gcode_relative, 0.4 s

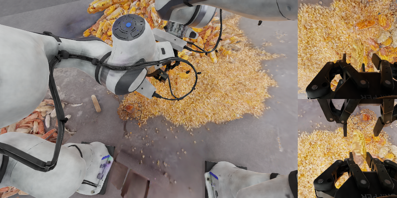R 429 30 159, -50 23 -84, 43 91 0, 35. L 379 55 180, 23 -11 -97, 43 90 0, 64. Camera 74 3 703, 35 11 -93, 14 -99 -7

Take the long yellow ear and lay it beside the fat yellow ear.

T1 G91 G1 X0.0 Y0.0 Z0.0 A0.0 B0.0 C0.0 S0.0
T2 G91 G1 X2.7 Y-1.5 Z-12.3 A0.0 B0.0 C0.0 S64.2
